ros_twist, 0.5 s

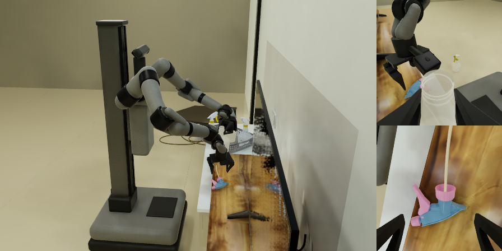R 446 -118 81, -4 20 -98, 95 31 2, 78. L 448 52 226, -41 -88 -22, -91 42 2, 34. Base. Camera 454 -1679 892, -10 93 -34, 99 11 0

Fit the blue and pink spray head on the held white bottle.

right_twist: {linear: {x: -0.007, y: 0.001, z: -0.032}, angular: {x: -0.01, y: 0.03, z: -0.01}}
right_gripper: {position: 0.077}
left_twist: {linear: {x: 0.000, y: 0.000, z: 0.000}, angular: {x: 0.00, y: 0.00, z: 0.00}}
left_gripper: {position: 0.000}
cmd_vel: {linear: {x: 0.000, y: 0.000}, angular: {z: 0.000}}
